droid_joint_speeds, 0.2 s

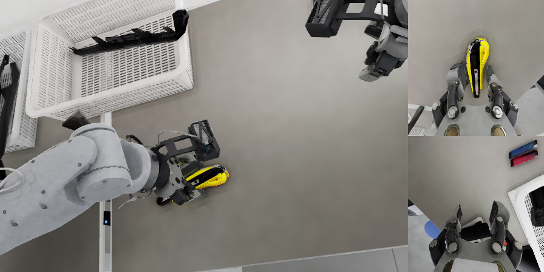R joints -16 -44 14 -75 -24 -43 56, 505 -214 131, 12 39 -91, 95 -31 0, 66. L joints 58 -54 -32 -102 52 -9 -68, 324 109 13, 12 -23 -97, -87 -49 0, 41. Camera 161 -207 727, 32 38 -87, 12 -93 -36

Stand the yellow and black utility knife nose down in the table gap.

[0.00, 0.00, 0.00, 0.00, 0.00, 0.00, 0.00, 0.45, -0.01, 0.00, -0.01, 0.00, -0.01, -0.02, -0.01, 1.00]
